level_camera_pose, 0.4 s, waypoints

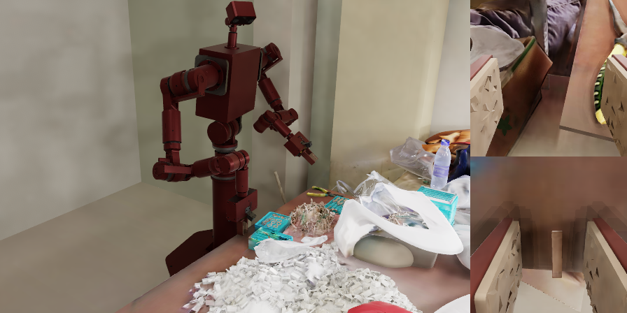R 27 845 1523, 2 100 -1, -56 0 -83, 22. L 355 742 1988, 69 65 -31, -41 0 -91, 37. Base. Head -34 57. Camera 863, 0 34 94, 100 0 0
R507711631502600499444500417022 L589685747569565469459500409037 B500500500 E500500

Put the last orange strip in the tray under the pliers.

R507712631502600499444500417021
